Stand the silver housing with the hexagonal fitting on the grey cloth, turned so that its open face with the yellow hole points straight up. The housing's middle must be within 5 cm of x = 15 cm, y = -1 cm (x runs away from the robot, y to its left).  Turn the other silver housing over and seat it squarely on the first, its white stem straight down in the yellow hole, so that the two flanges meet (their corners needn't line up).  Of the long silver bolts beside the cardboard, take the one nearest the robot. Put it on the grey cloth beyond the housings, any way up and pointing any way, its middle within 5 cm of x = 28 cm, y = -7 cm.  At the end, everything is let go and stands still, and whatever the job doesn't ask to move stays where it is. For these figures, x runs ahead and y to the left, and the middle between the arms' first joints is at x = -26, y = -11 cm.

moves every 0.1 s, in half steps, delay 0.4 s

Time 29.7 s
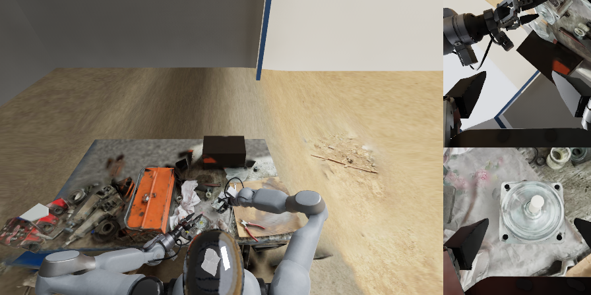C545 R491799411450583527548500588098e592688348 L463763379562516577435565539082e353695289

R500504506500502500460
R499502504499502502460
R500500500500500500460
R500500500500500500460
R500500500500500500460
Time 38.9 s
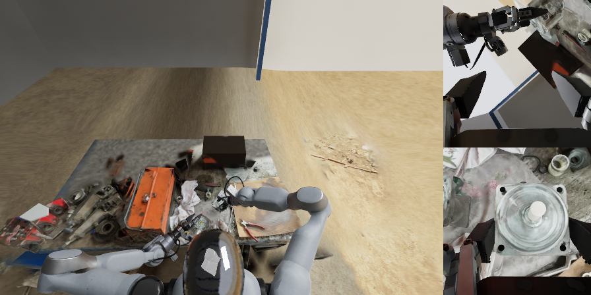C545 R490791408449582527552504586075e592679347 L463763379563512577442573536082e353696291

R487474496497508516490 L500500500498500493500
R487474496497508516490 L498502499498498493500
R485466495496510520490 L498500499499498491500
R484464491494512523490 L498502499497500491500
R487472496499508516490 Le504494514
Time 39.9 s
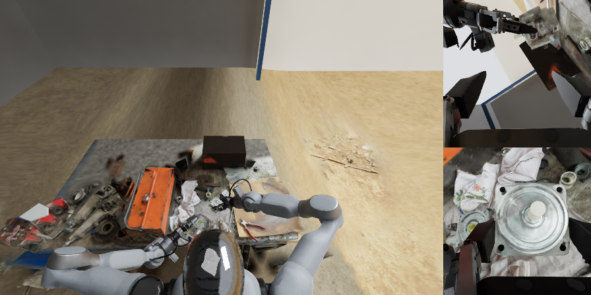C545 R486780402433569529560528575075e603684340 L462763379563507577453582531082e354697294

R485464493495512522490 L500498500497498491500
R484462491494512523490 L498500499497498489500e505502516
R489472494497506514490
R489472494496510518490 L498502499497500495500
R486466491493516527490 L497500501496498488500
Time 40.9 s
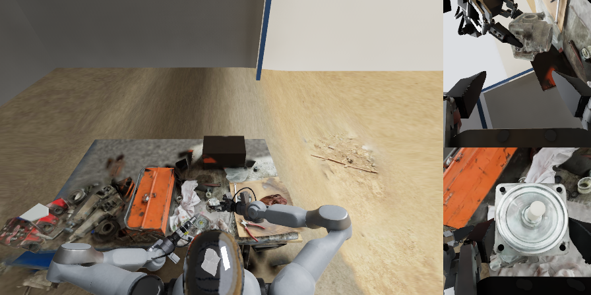C545 R482772396421549536560555558075e611692332 L462763378562501578466590526082e355699298

R487478487489518534490 L499504497496498486500
R487476487489518532490 L499502497494500485500
R488476485491518533490 L498502499495500484500
R486474485491518535490 L498500499495498484500e513502532
R486478485489518534490 L499502497494498485500e515500539
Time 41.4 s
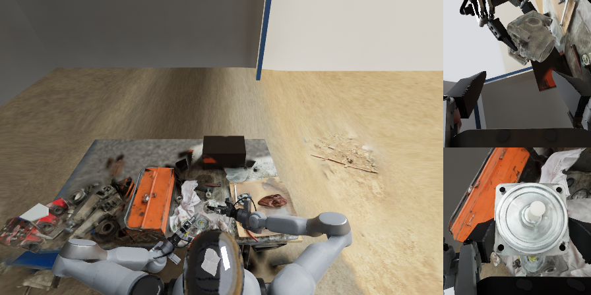C545 R479769393416531544551575543075e613701329 L462763378561496579478595522082e357701303

R482476484491516533490 L499500497496500486500
R482474484491516533490 L499502497496498486500
R484474484491516535490 L499504497494498485500
R484474484491516533490e487570477 L502500501494500485500e516504535
R486476485492516531490e484574472 L502500507496498486500e520502542
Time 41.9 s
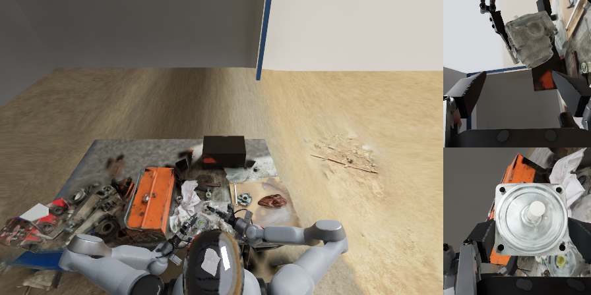C545 R477767390419514557533591526075e613712326 L462763377559491580492598517082e359703308

R490476491497512522490 L509498511500500494500
R493478496500504513490 L511500512
R496478501501502509490 L510496516
R496478501502502507490e500522481 L508496515501500498500
R496480501502502507490e499526478 L506496513e513494525
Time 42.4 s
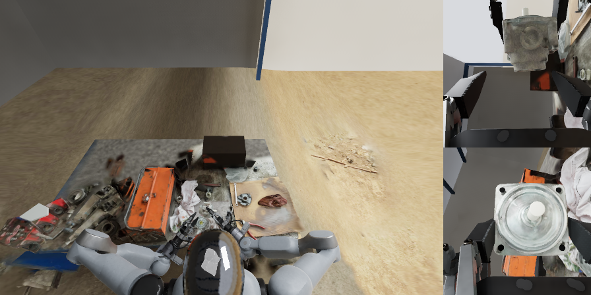C545 R474766386426500568512598513075e609727322 L462763378556487581504599513082e362705314

R499482502503502505490 L506498508e515492526
R499482502 L506498508
R499482502 L503498509
R499482502e501514484 L505498510
R499480502e503516480 L505496510
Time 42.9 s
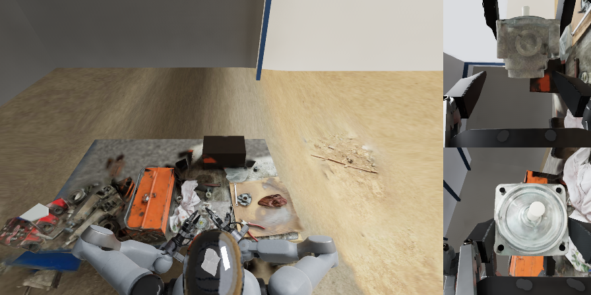C545 R473765385428498569507599511075e609732318 L464763381556486581506599513082e364705318

R501482504 L506496508
R501480504 L505496510
R497482501 L505496510
R497482501e501512484 L503498509e510494516
R497482501e503516480 L503498509e510494516
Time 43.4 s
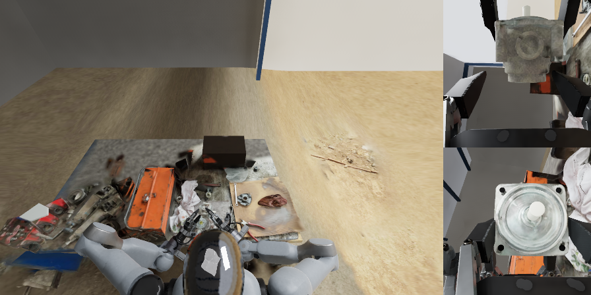C545 R473765385428498570507599511075e609735316 L466763383557486581505599513082e366705320

R501482503 L506498508
R503482503 L504498508
R501482503 L504498508
R499482502 L501498504
R499482502e501508490
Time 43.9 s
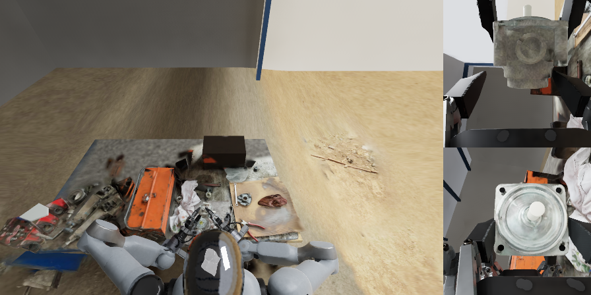C545 R473765385428498570507599511075e609737313 L467762385557486581505599513082e367704323

R499482502e501508490
R501488503
R499490502
R500490500
R500492500
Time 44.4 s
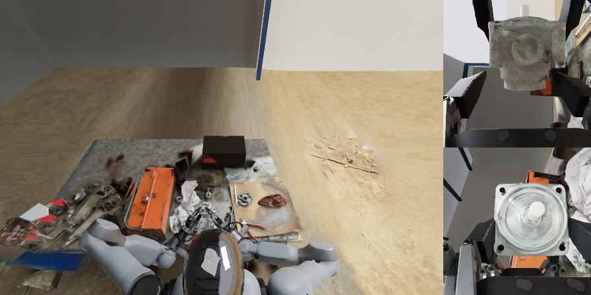C545 R473764385428497570507599512075e609737312 L468762386557486581505599513082e368704323

R500492500
R500492500
R500492500
R500494500
hold
hold
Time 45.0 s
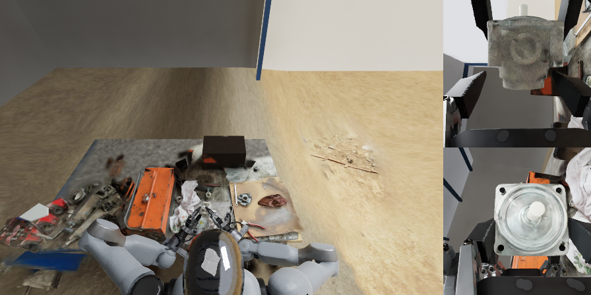C545 R473764385428496570507599512075e609738312 L468762386557486581505599513082e368704323

hold
L501500504498500499492
L500502506498500499492
L503502505500500500488
L502504507500500500492
L503504503500500500460
L502504501500500500460
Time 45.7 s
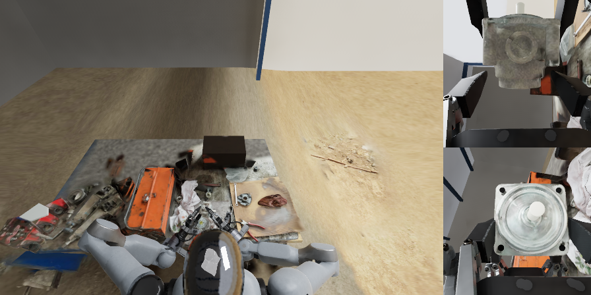C545 R473763385428496570506599512075e609737312 L467762386556487582505599513078e368704323

L501504498500500500460
L501504498498500499460
L501504498498500499460
L501504498500500500460
L501504498
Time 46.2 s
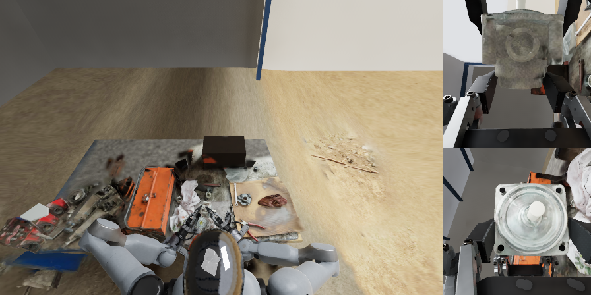C545 R473763385428496570506599512075e609737312 L468762388556486582505599513055e368704324

L501506498
L501506498
L501504498
L501504498
L501504498
L501504498
L501504498
L501504498
L501504498
L501504498
L501504498
L501504498
R498500499500500500524
R498500499500500500524
R500500500500500500520
R504506501500500500505 L499494502
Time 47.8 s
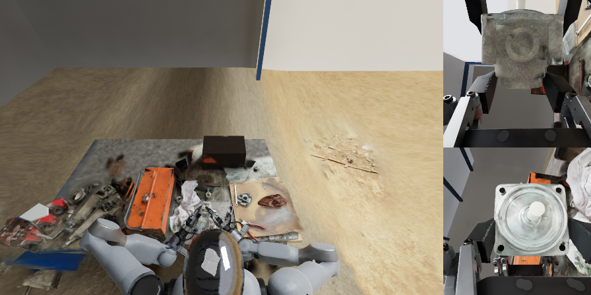C545 R473763385428496570507599512075e609737312 L468762388556485582506599514055e368705324

R504512501 L499494504
R504512501 L497494503
R504514501 L497496503
R514514496 L499496504
R525514489 L499496502
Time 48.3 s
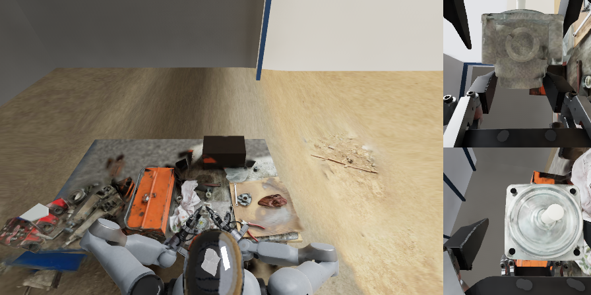C545 R472761385428494569505599514098e609738312 L468763387556486582505599513055e368705324

R524516491 L497496503
R523518489 L497496503
R528518486e520496466 L497496503
R531520483497500495500e523494463 L496498505
R532520485498500493500 L496496505
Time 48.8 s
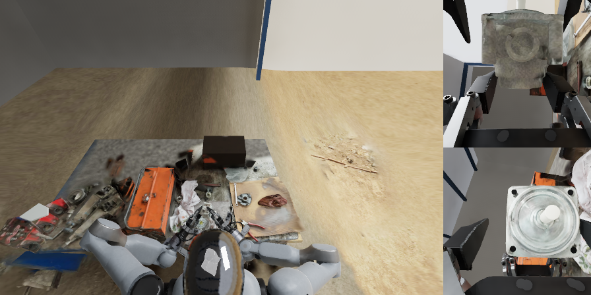C545 R474761384428493569504599514098e611737310 L468763387556486581505599513055e368705324

R532522485498502493500 L497494503
R527530490496502494500 L503486499
R527534490497500489500 L503486499504502501490e504486508
R533538490499496483500 L503486499505502504490e504482508
R535538489503496480500e526472473 L506480500507504504490
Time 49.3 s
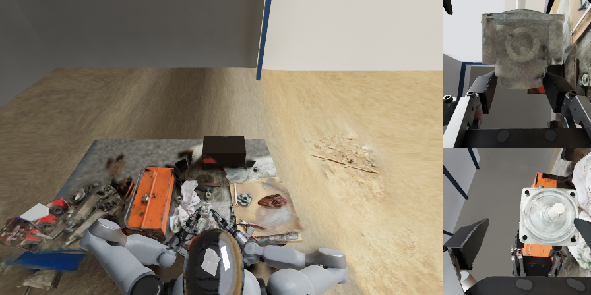C545 R480759380428492568504599516098e615734305 L467765387556488582504599512055e368705324

R527534494501500485500e516486476 L507480498506504502490
R527534496504496480500 L508484496508504513490
R531536496513492468500 L506486494512504527490
R538540500514492463500 L504484495513506532490
R534540499514490463500 L506482494515508532490
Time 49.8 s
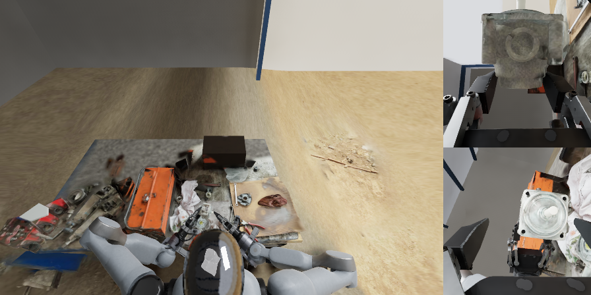C545 R485760377425494566511597521098e620729301 L467765387557490582500599512055e369702325

R536540506514492465500 L508482494515506532490
R537542510514492465500 L496482501513502530490
R537542510516492463500 L503480497515504530490
R539542515516494463500 L506480496517506531490e480488458
R539542515516494465500 L506482496515506530490
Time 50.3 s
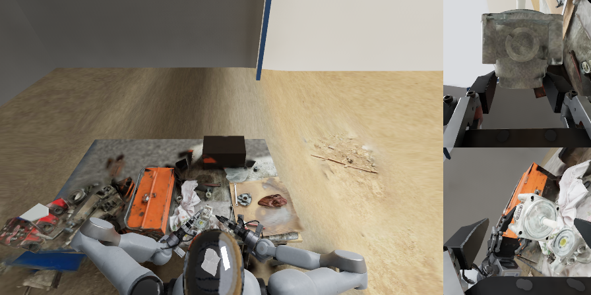C545 R490762376418503558531587538098e624720298 L467767385563500578473594521055e365696320

R539540517516494465500 L508482496515506532490
R541540518516494465500 L506480496515506532490e488482466
R541538518516494465500 L506482494513506532490e486490460
R542538518516494465500 L505480497513504530490
R539534517515494467500 L509476497514506528490
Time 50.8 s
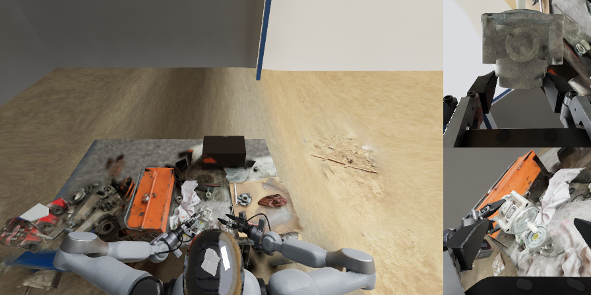C545 R495766377415516550547567558098e627713297 L466768384563513576446578532054e358695306

R533530515509500478500 L509480497511506518490
R533528515509500480500 L507482498510504516490e490508472
R534530511510498476500 L505486497510504520490e490512467
R533528515509500478500 L507482498511504518490
R531526515509500480500 L511482497511504518490
